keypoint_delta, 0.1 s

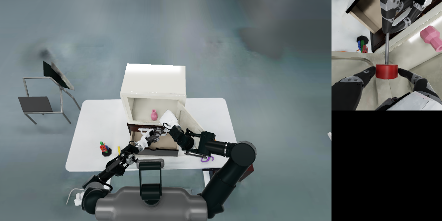R 32 916 552, 21 85 48, -74 -18 65, 35, tips 10 110 203, 8 171 211, -5 121 139, -23 127 137, -41 133 146. L 2 967 532, 92 -34 20, -1 47 88, 5, tips 4 119 197, 6 155 201, 14 120 137, 31 123 129, 49 129 136. Camera 1267, 1 82 57, 100 -1 0

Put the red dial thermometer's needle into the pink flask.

R501500499474494523526506478 L500500500500498496500503505t500500500i500500500
